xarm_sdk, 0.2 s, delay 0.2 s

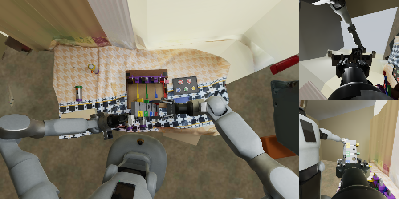R 396 -32 329, -21 98 -4, 98 21 0, 60. L 371 -9 317, 33 -82 47, 9 -47 -88, 36. Camera 364 -40 1082, 10 2 -99, 18 -98 0
right.set_servo_cartesian([396.2, -31.8, 328.9, -174.2, -87.7, 96.5])
right.set_gripper_position(501)
left.set_servo_cartesian([371.1, -8.7, 317.0, -61.9, -4.5, -160.8])
left.set_gripper_position(301)

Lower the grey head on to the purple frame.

right.set_gripper_position(163)
left.set_servo_cartesian([361.7, 17.8, 300.3, -62.3, -4.5, -160.5])
left.set_gripper_position(309)
